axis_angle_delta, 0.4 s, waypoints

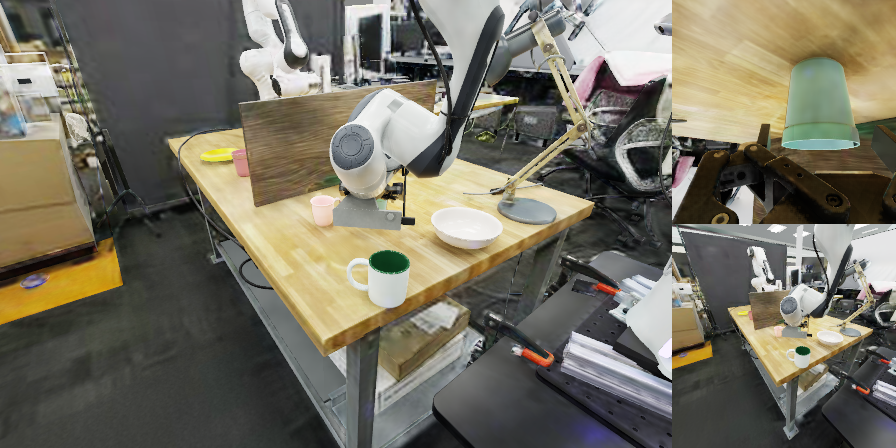R 594 38 78, 50 -60 -62, 76 64 -1, 88. Camera 15 567 439, 71 -50 -49, -59 -81 -2

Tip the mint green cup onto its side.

position: 1.7 -1.7 -3.3; rotation: 0.49 -0.75 0.44 0.3; gripper: 8.8
